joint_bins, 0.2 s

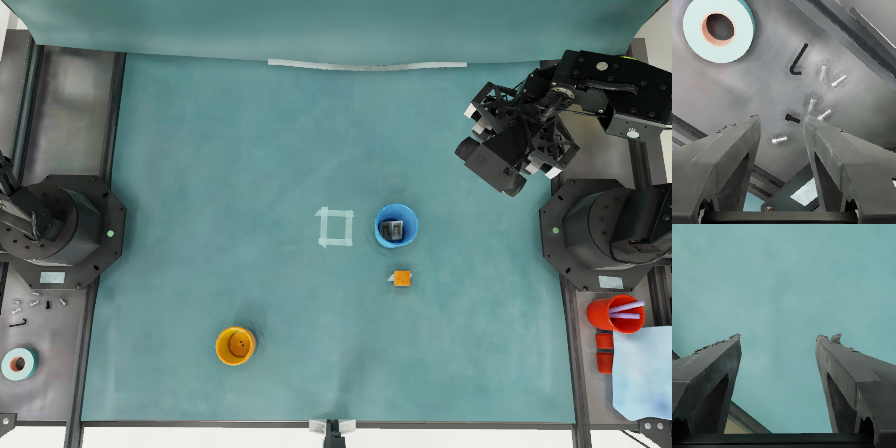R joints -27 -19 39 0 71 -77, 107 -256 155, -2 -1 -100, 65 76 -2, 40. L joints -114 -28 55 0 62 26, -167 540 111, -2 1 -100, 77 64 -1, 23. Camera -146 3 788, 21 -1 -98, 1 -100 1

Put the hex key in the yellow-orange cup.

128 128 128 128 128 128 155 124 135 133 128 116 162 73
